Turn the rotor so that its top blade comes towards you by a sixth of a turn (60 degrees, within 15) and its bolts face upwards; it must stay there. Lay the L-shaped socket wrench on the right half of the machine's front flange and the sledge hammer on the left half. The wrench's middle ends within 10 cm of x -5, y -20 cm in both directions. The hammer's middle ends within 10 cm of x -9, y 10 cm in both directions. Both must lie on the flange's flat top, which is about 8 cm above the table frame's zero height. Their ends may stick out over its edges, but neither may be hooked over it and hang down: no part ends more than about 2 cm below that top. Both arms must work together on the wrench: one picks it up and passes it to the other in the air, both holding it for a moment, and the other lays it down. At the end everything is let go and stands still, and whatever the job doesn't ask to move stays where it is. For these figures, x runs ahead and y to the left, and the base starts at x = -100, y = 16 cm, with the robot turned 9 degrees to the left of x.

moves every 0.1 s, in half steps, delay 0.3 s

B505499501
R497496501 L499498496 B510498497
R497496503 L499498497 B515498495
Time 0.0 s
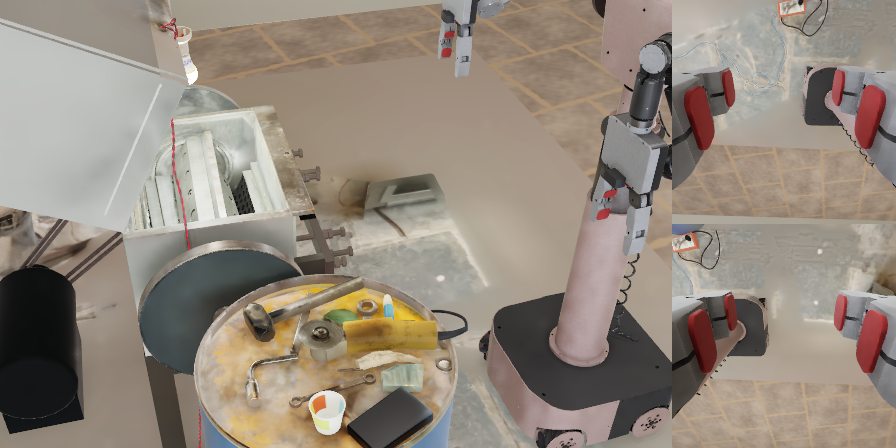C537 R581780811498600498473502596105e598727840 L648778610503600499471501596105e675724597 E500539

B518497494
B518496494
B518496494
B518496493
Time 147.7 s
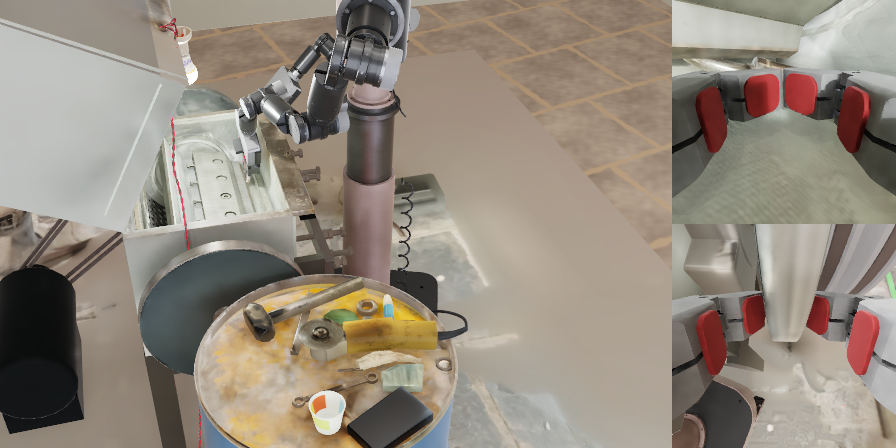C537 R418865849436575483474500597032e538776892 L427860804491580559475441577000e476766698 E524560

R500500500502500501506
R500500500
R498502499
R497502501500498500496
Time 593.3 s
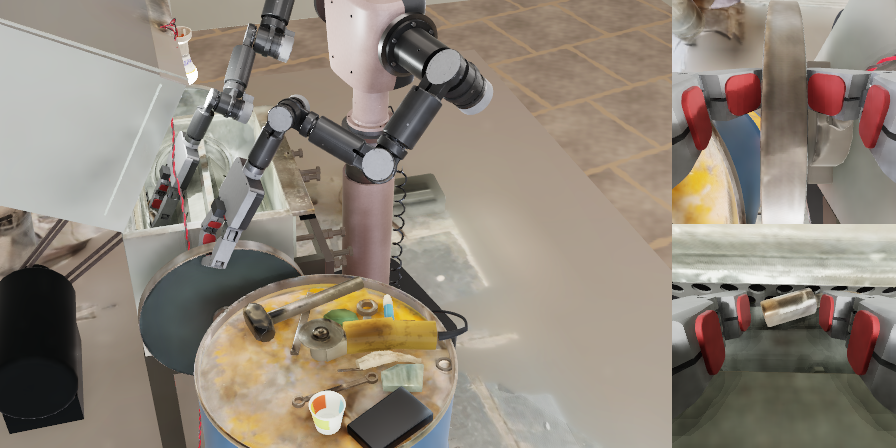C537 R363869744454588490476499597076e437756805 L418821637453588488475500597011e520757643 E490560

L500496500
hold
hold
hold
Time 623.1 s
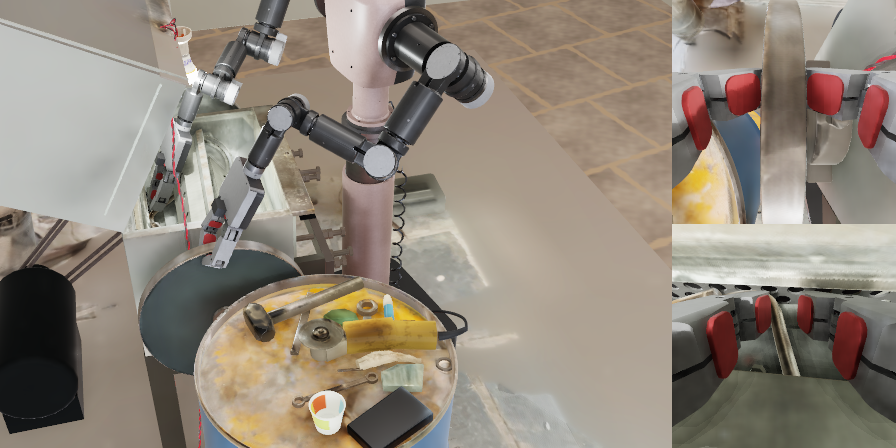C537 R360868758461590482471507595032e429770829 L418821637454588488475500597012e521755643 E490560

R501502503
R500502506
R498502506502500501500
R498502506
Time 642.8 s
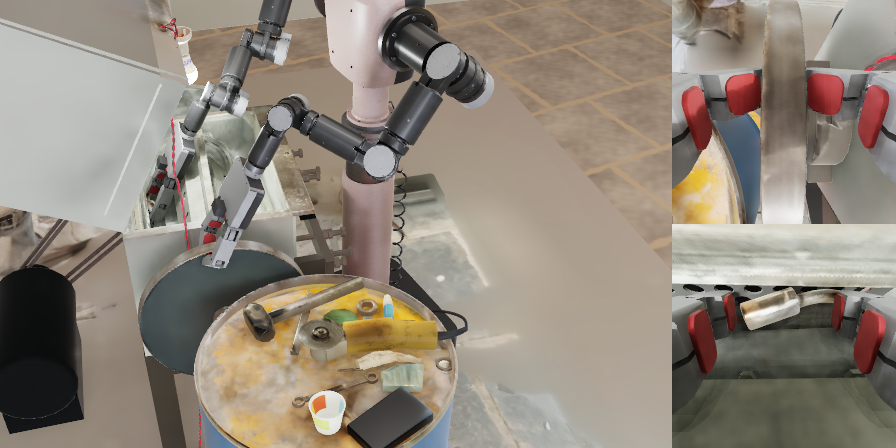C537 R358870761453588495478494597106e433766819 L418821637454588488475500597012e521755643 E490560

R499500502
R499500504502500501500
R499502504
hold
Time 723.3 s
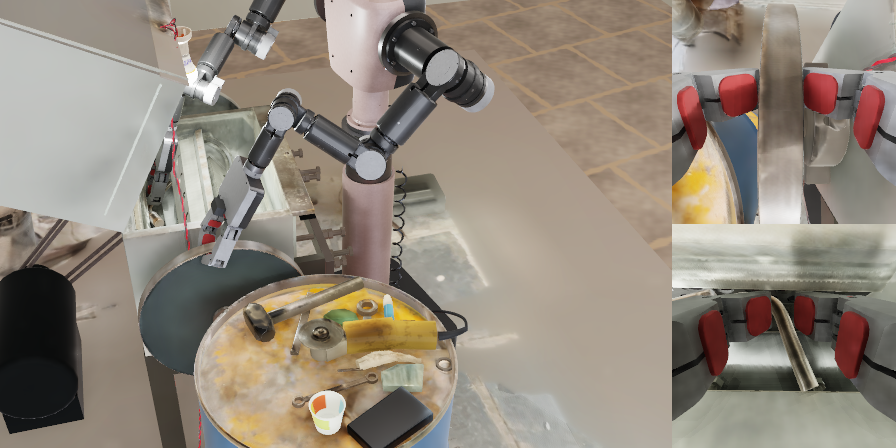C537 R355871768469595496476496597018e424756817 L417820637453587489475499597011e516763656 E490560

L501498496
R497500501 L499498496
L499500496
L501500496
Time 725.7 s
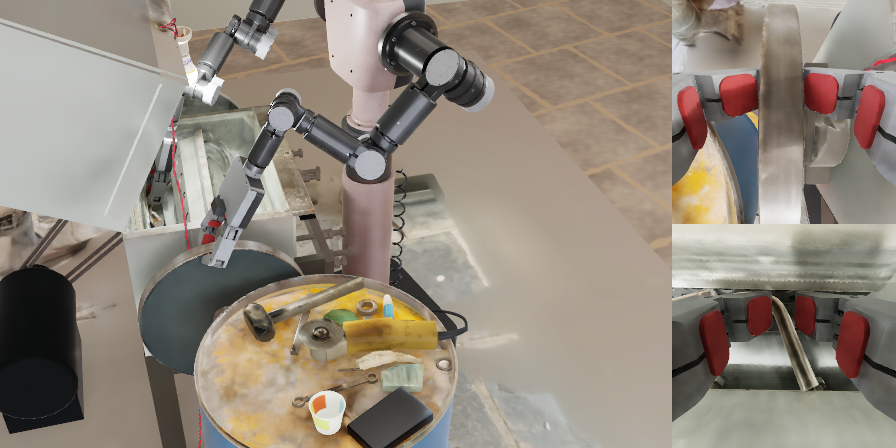C537 R355871767469595496476496597018e424756817 L417820637453587488475499597011e516764657 E490560

R501500503499500504500
hold
R501500504
hold
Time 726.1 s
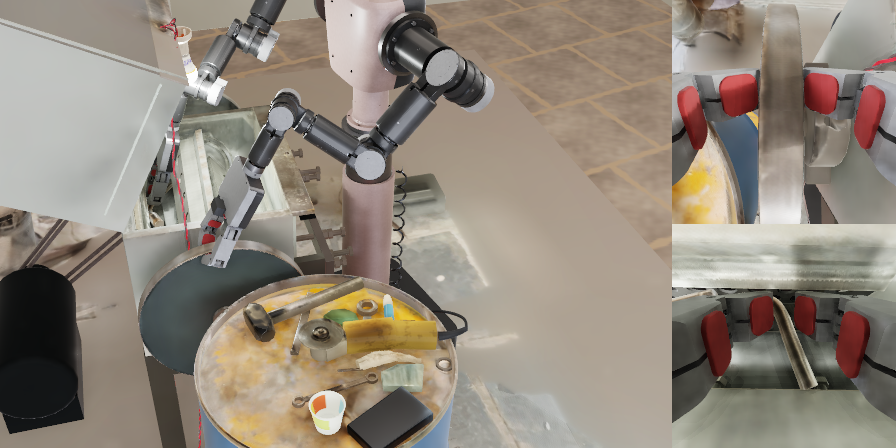C537 R356871767468594495476497597018e424760820 L417820637453587488475499597011e516764657 E490560

hold
hold
hold
hold
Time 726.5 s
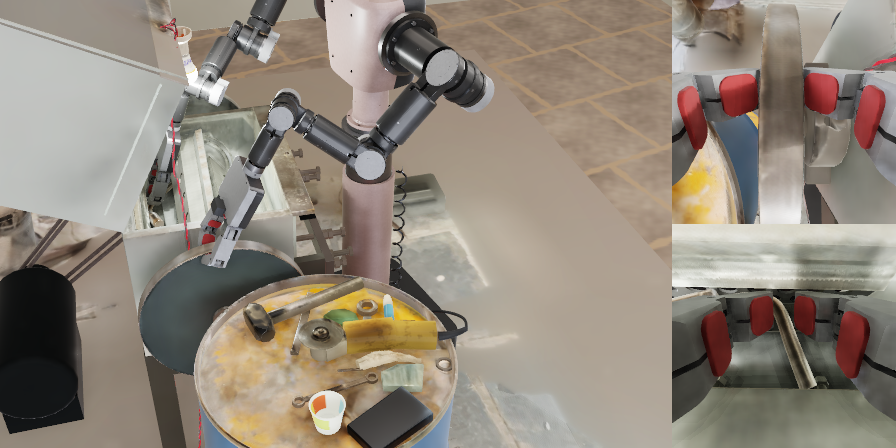C537 R356871767467594494476497597018e424762822 L417820637453587488475499597011e516764657 E490560

R500500500499500502500
R500500500501500504500
R500500500501500504500
R500500500499500504500
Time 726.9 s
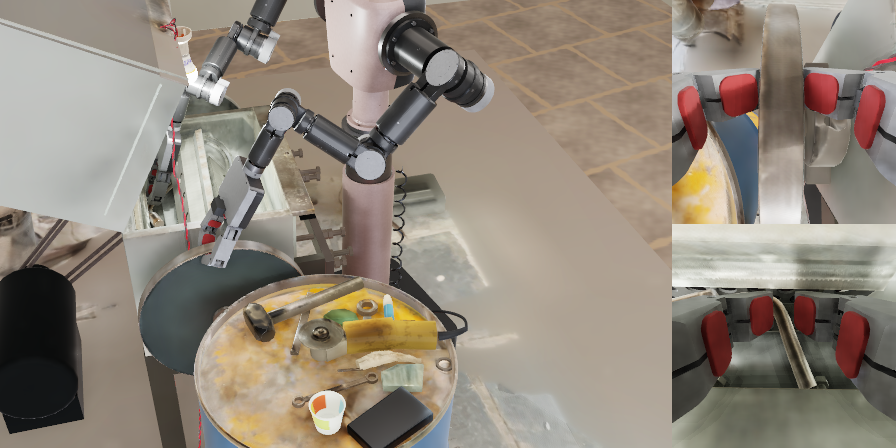C537 R356871767466594494476497597018e424762822 L417820637453587488475499597011e516764657 E490560

R500500500498500506500
hold
hold
hold
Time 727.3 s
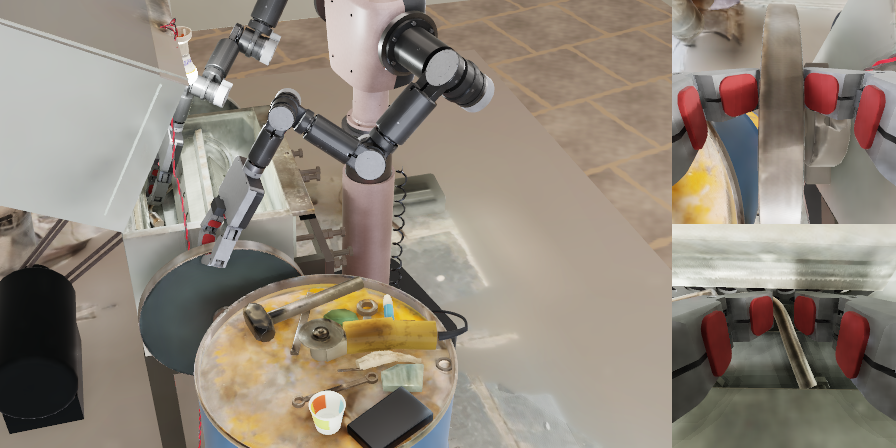C537 R356871767463593494476497597018e425765824 L417820637453587488475499597011e516764657 E490560

hold
hold
hold
hold
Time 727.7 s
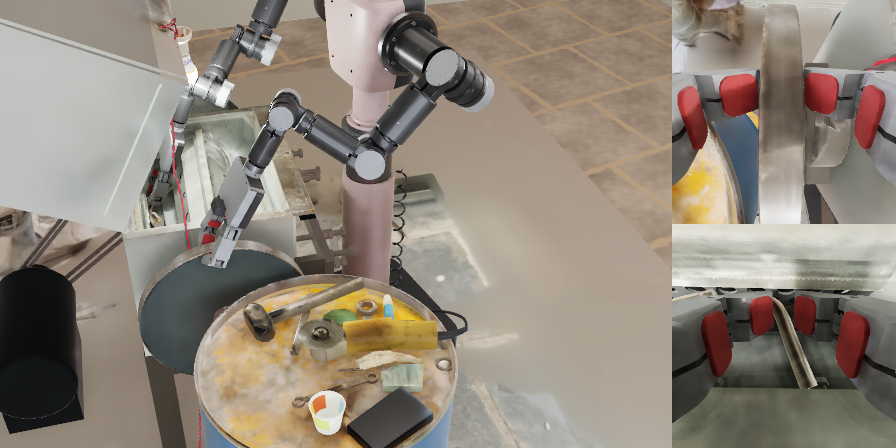C537 R356871767463593494476497597018e425766825 L417820637453587488475499597011e516764657 E490560

R500498500499500502508
R502498501499500502508
R502498501
hold
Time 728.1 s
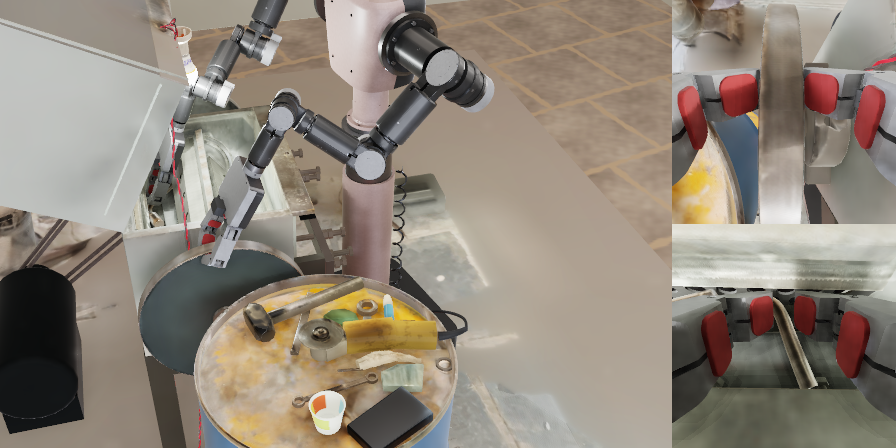C537 R356871767462592494476497597020e425767825 L417820637453587488475499597011e516764657 E490560

R500496500
R502496501
R504490501
R508482503
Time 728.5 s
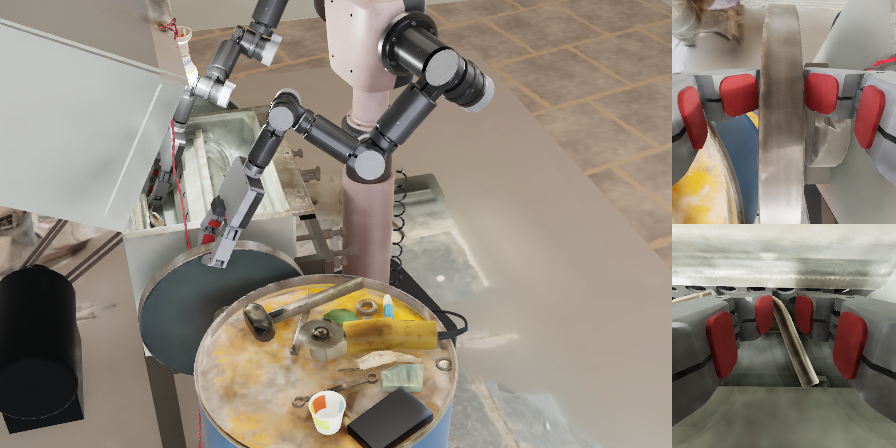C537 R356871767462592494476497597024e425767826 L417820637453587488475499597011e516764657 E490560

R508480503
R508480503e509510503
R508478503e509510503
R511480499
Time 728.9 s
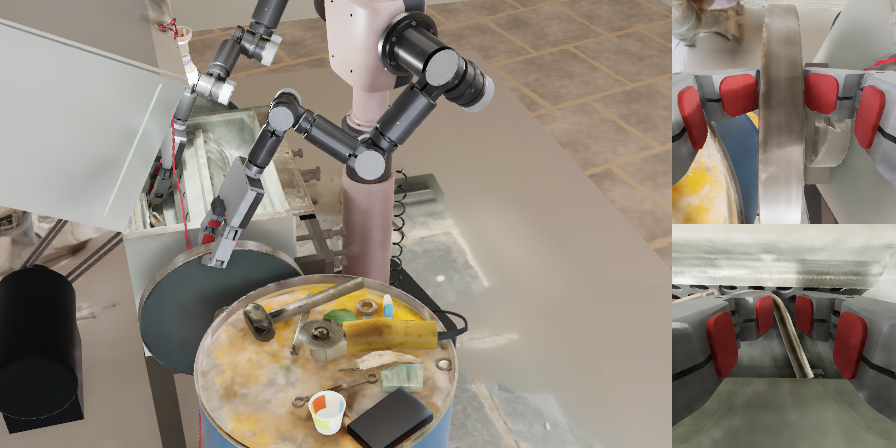C537 R357868768462592494476497597024e425768827 L417820637453587488475499597011e516764657 E490560

R504488499
hold
hold
hold
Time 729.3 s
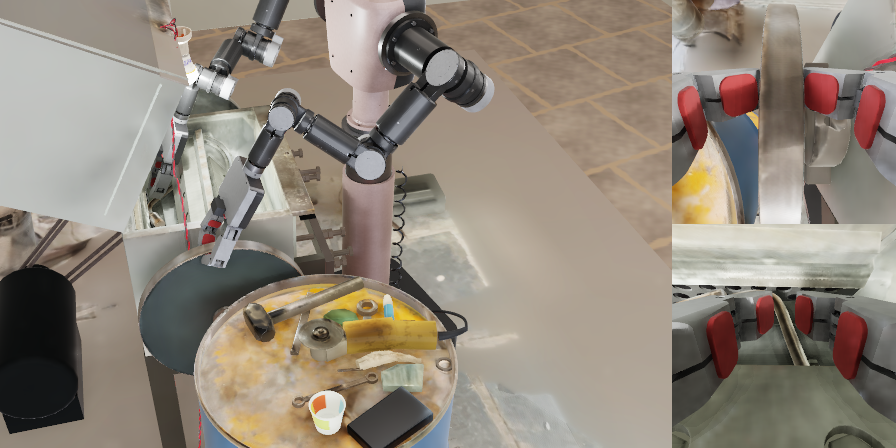C537 R358864768462592494476497597024e426770828 L417820637453587488475499597011e516764657 E490560

hold
hold
hold
R504488501 L500498500499500502506
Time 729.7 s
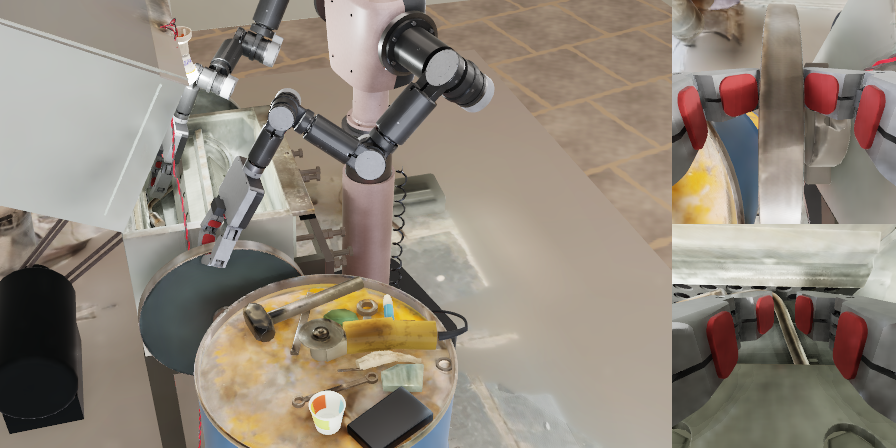C537 R358864768462592494476497597024e426770828 L417820637453587488475499597011e516764657 E490560

R509478503 L500498500499500502506
R510474501
R510474501 L500498500502498501506
R508482501
R508482501 L500496500500498500509
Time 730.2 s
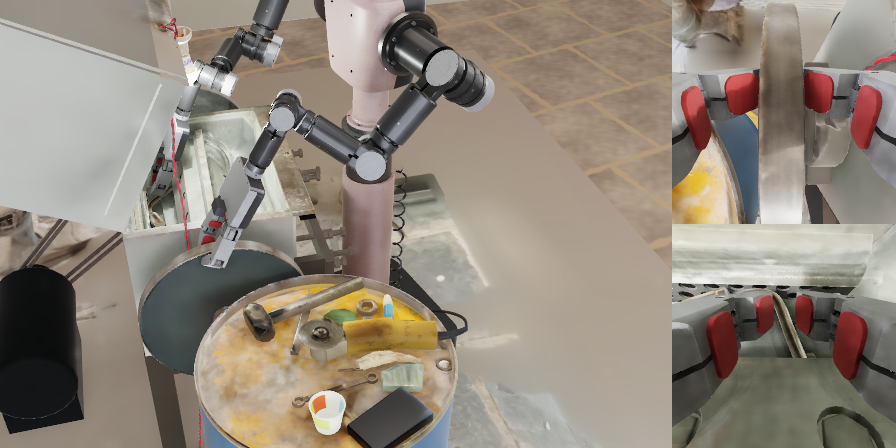C537 R359862768462592494476497597024e426771829 L417821637452587488475500597016e516764657 E490560

R509476503 L500496500500498500512
R510474501499502502500 L500496500
R510474501
R509480499 L503498499
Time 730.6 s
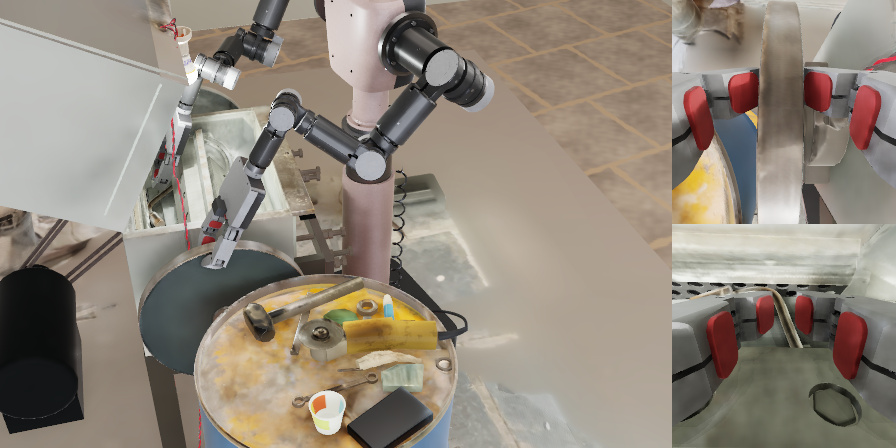C537 R361856769462592494476497597024e426771830 L418821637453587488474499597023e516764657 E490560

R507480498 L503496499500500500509
R508476501 L502494501500500500512
R510474501 L504494501
R510474501501500503500 L504496501500500500507
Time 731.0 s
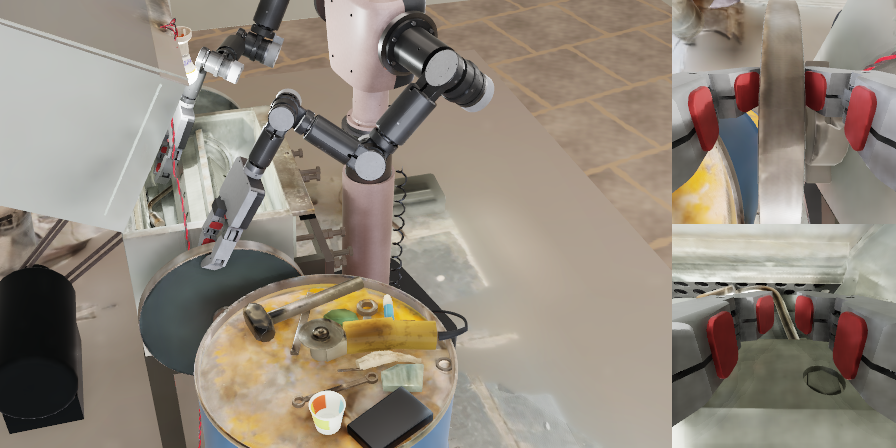C537 R364852770461592494477496597024e426772830 L418821638453588488474499597027e516764657 E490560

R507480498e509504492 L502496501
R506480502 L503494499500500500512
R508476503 L504492499500500500511
R505474504 L504492499
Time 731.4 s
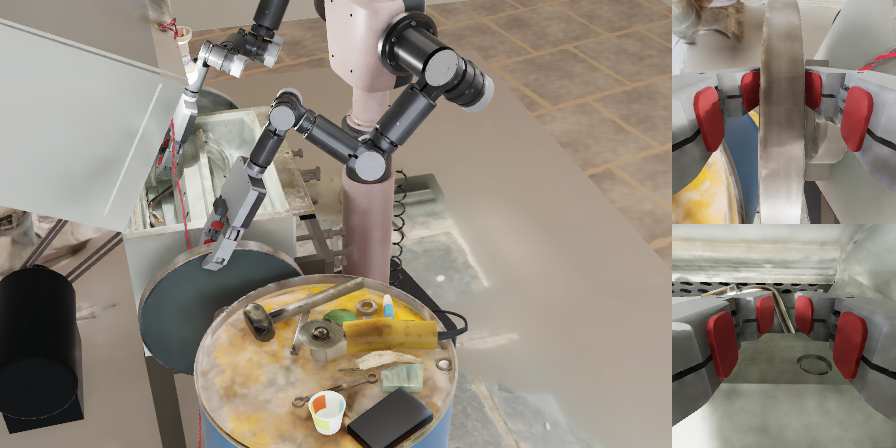C537 R365847771460592495477496597024e426771830 L419821638453588488474499597031e516764657 E490560

R505472504498498499500 L502492501
R505472504 L502492501
R504474506 L504492499
R503480503 L502494501
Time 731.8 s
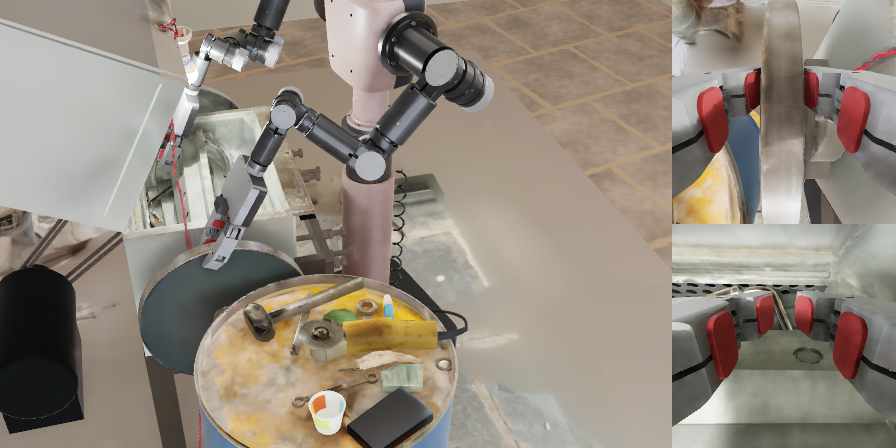C537 R367841772460591495477496597024e427771829 L419820638453588488475499597037e516764657 E490560

R504480501 L504490501500498500506
R505474504 L506486500500498500506
R505472504 L506486502
R505472504 L506486502
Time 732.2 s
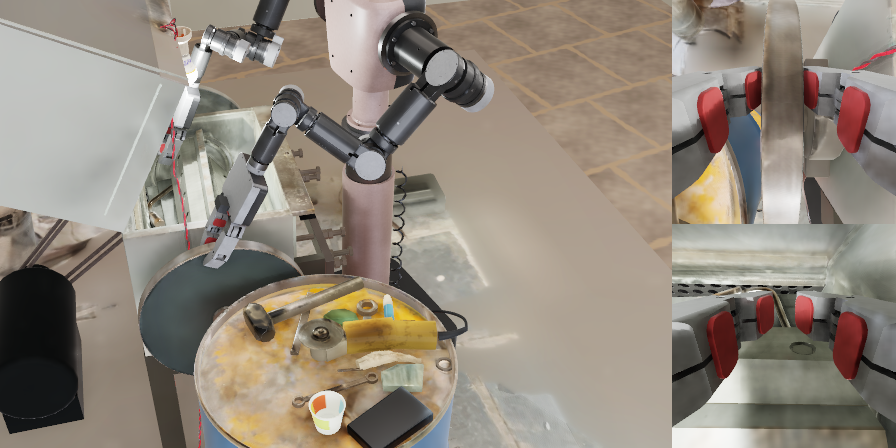C537 R368837773460592494477496597024e426771829 L420818638454588488475499597039e516764657 E490560

R507474504498500499500 L506486500
R505474504 L506486500
R503480503 L506488502
R510454508497498501500 L513472505
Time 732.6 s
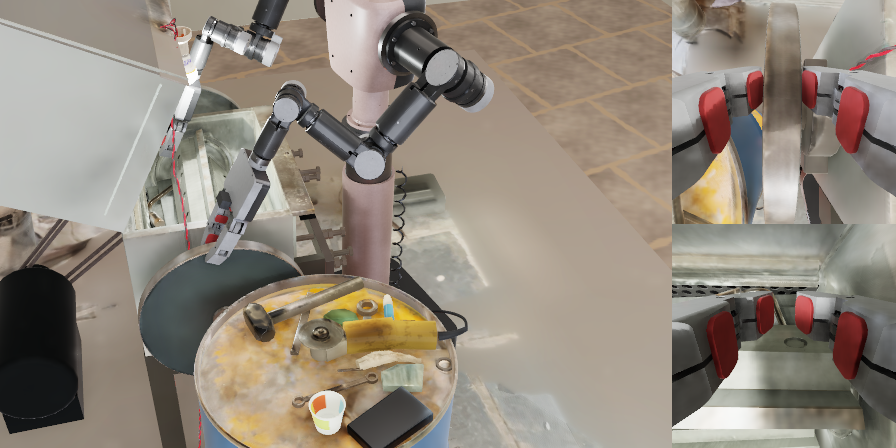C537 R369831774460592494477496597024e425769829 L421816638454588488474499597040e515763657 E490560

R516424516 L523454506
R512430534492502497500 L525448507
R507444549489504496500 L525448507
R502464539492502499500 L516464503
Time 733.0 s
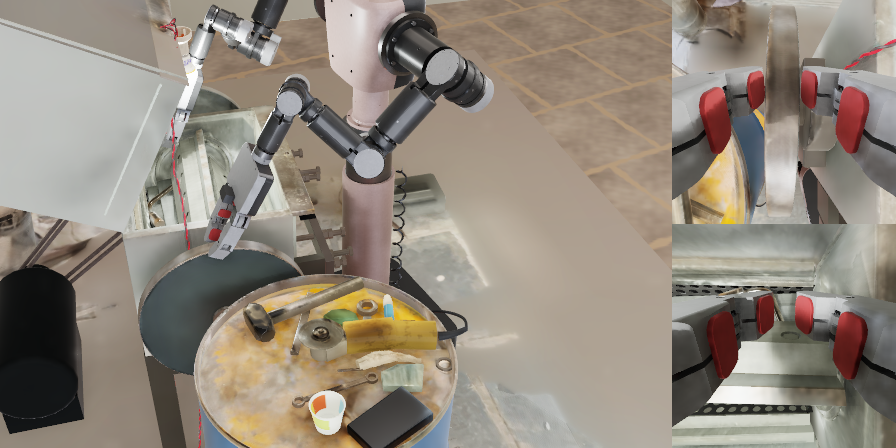C537 R371823777460592493476497597024e424768828 L424811639454588488474499597040e515762657 E490560

R500476523494502500500 L506480502
R502480520 L506486502
R502482520496500499500 L506488502
R502482520494502498500 L504488501
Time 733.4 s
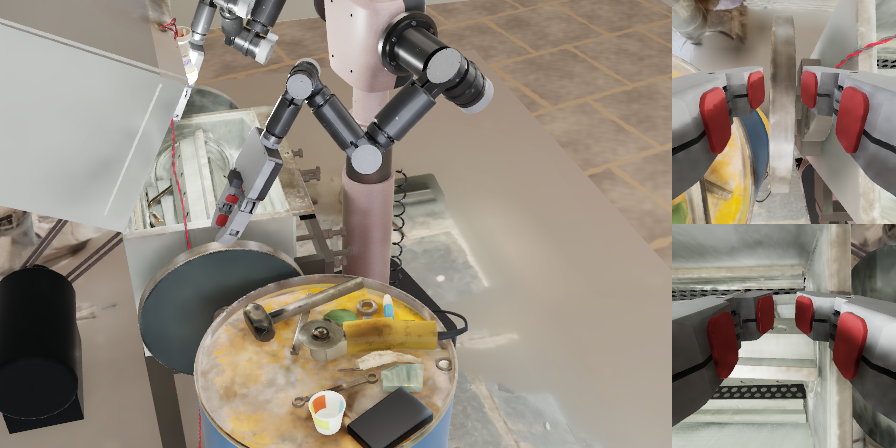C537 R372812784462592488478504597024e422767830 L428802640453588488474499597040e513759656 E490560

R500482517 L504490499
R502488520497502501500 L502494501
R500494525497504501500
R499496527
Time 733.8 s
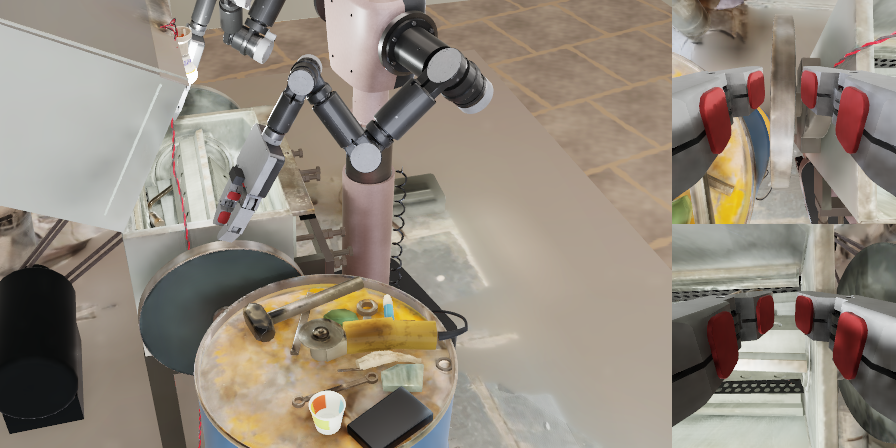C537 R373808789463592486479507598024e421766831 L430800640454588488474499597040e513758656 E490560

R498496523498504499500
R499496521
R499496521498504499500
R500496517
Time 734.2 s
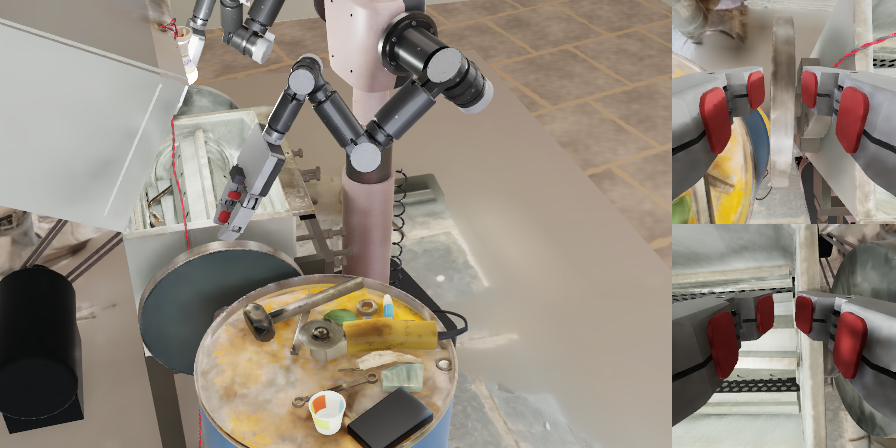C537 R373807794462591485481508598024e421767833 L430800640454588488474499596040e513758656 E490560

R499496515
R499498515498502499500
R499498515
R499498508
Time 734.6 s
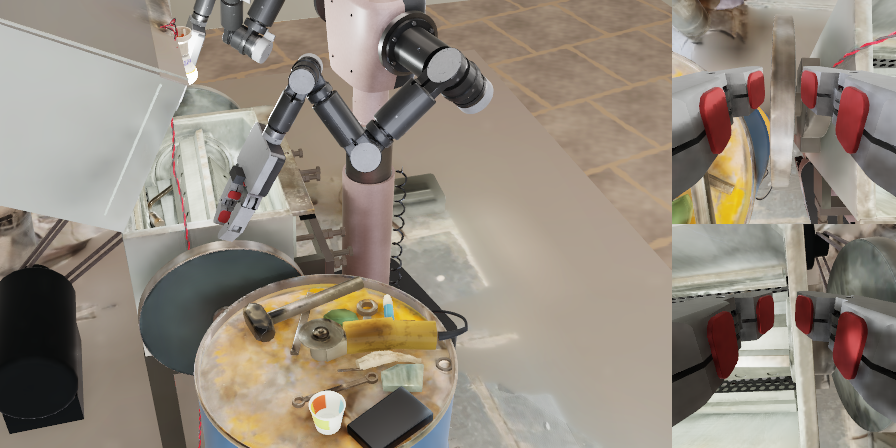C537 R373806798462591485484510598024e421767834 L430800640454588488474499596040e513758656 E490560

R499498508500502500500e506500489
R501498511e508500488
R502498507499502497500
R500498506
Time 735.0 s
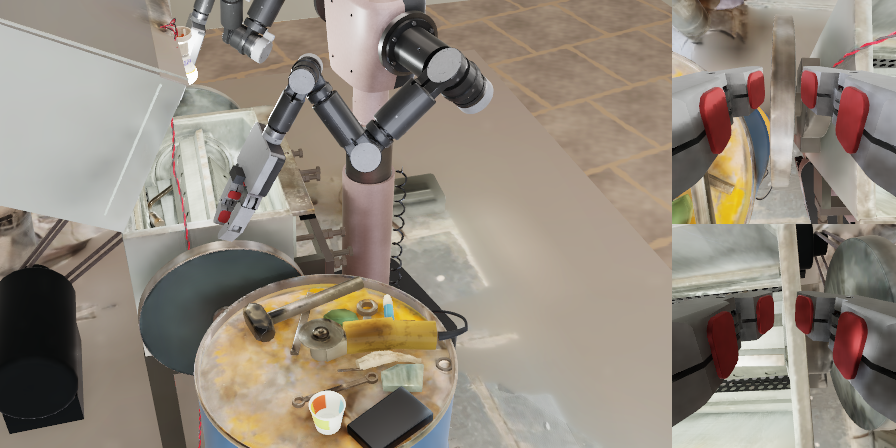C537 R372806800462591485485510598024e421768835 L430800640454588488474499596040e513758656 E490560

R500498506
R500498506
R500498506500502500500
R500498506
